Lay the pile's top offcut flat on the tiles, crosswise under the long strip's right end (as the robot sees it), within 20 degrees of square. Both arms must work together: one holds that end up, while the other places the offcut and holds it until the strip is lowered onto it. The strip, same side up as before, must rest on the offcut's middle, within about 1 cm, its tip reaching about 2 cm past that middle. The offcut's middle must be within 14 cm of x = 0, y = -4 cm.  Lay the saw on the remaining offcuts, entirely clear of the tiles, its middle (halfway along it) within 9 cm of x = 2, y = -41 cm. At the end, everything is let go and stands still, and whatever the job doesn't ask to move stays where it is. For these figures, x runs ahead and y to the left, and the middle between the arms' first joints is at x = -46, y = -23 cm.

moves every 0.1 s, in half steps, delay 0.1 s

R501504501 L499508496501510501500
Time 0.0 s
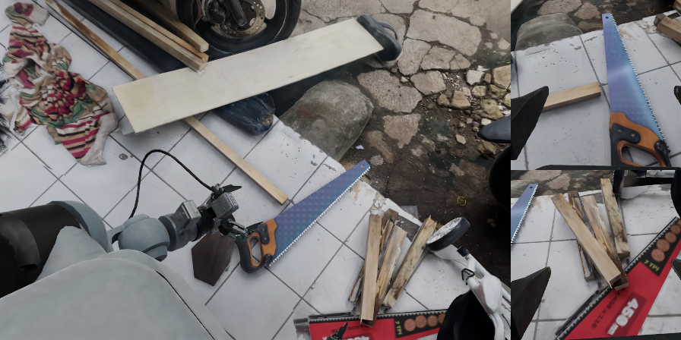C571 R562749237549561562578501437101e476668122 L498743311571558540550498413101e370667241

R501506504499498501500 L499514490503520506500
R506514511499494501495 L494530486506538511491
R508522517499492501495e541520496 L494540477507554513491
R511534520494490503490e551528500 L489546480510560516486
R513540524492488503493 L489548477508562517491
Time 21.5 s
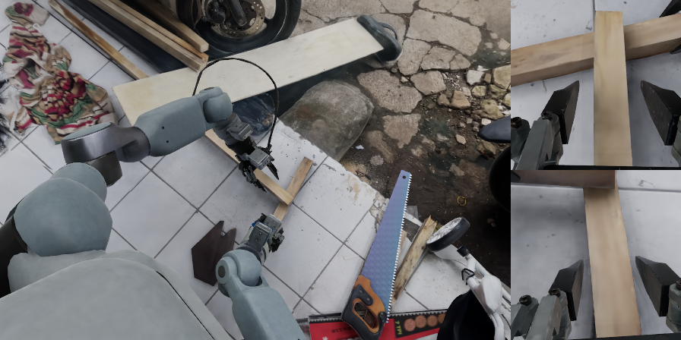C571 R513798310531580551586500449052e530701197 L510784336551571452432499427053e418684317

R499482501 L490420513
R497466500 L493426510
R500440489 L494450503
R503420480 L494468503
R509416475 L497486497e487482513
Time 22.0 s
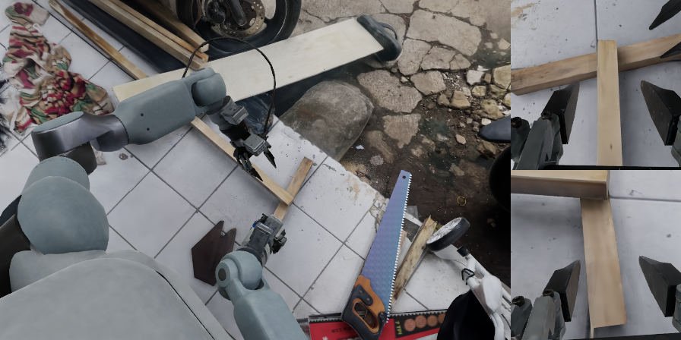C571 R514788307532580551585499448053e533701193 L507769339551571452432499427053e409679319

R513424473 L497496500e491484514
R514448477
R507466487
R501484493 L504498501
R500494497 L503498503
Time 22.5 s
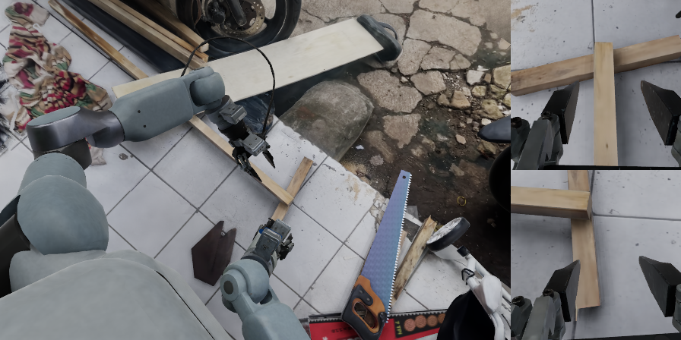C571 R517776302531580552586500448053e539699186 L507769339551571452432499427053e407677321

hold
hold
hold
hold
hold
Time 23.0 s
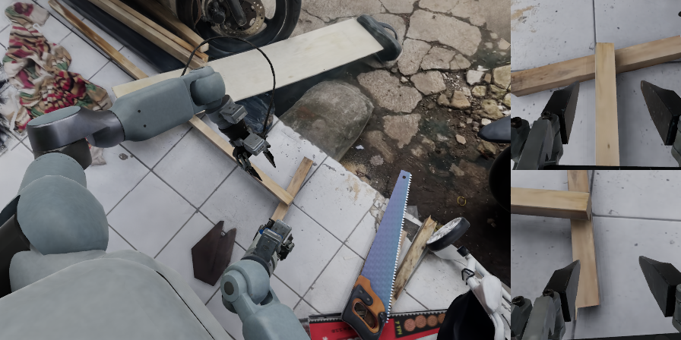C571 R517776302531580552586500448053e539699185 L507768339551571452432499427053e407677321

hold
hold
hold
hold
hold
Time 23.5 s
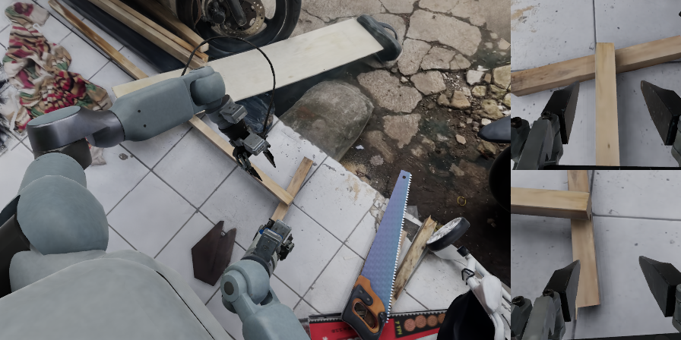C571 R517776302531580552586501448053e539699185 L507768339551571452432499427053e407677321

hold
hold
hold
hold
hold
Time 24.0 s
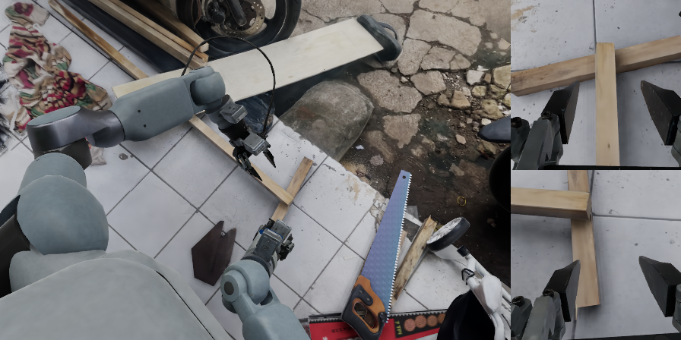C571 R517776302531580552586501448053e539699185 L507768339551571452432499427053e407677321

done
